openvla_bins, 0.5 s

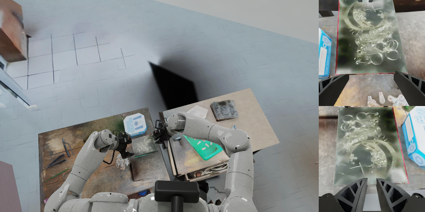R -13 211 1228, -50 51 70, -22 -86 47, 13. L -167 250 1205, 46 33 83, 23 85 -47, 79. Camera 1241, 2 -48 -88

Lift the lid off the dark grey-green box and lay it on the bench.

132 148 119 128 128 128 35 131 148 118 128 128 128 222
